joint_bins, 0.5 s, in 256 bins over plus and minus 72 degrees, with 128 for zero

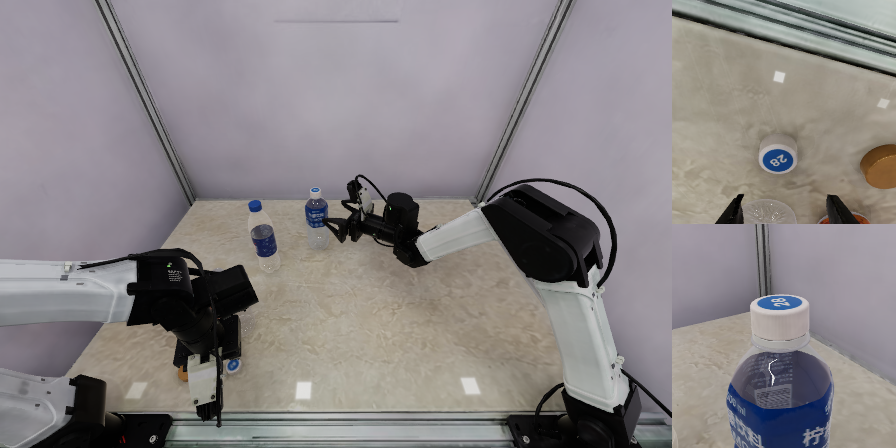R joints 36 128 73 53 -22 0, 454 5 158, 53 84 -3, 84 -53 -1, 93. L joints -57 78 44 -55 -3 107, 119 225 59, 5 1 -100, -26 97 -1, 46. Camera -86 2 574, 76 0 -65, 0 -100 0

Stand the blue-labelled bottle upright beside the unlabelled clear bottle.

130 147 148 126 128 129 254 127 126 142 112 126 126 128
